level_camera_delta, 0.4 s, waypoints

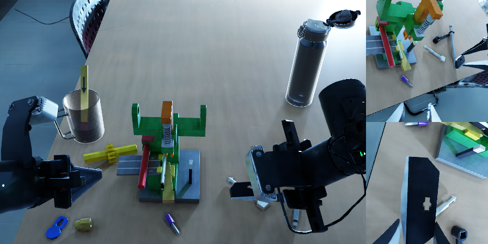R 139 493 403, -54 80 27, -14 -40 91, 28. L -127 387 338, 62 50 60, 78 -48 -41, 21. Camera 600, 0 65 76, 100 0 0

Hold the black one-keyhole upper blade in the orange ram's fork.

R382451501537461523472 L500500500500500500499
